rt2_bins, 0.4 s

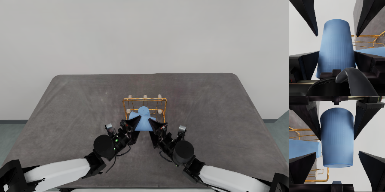R 277 -34 213, 79 61 -1, 2 -1 100, 87. L 292 15 214, 76 -65 -1, -2 -1 -100, 74. Camera -49 -24 788, 65 2 -76, 1 -100 -2

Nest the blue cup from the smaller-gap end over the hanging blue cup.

0 135 134 128 128 128 128 0 128 128 128 127 128 128 161
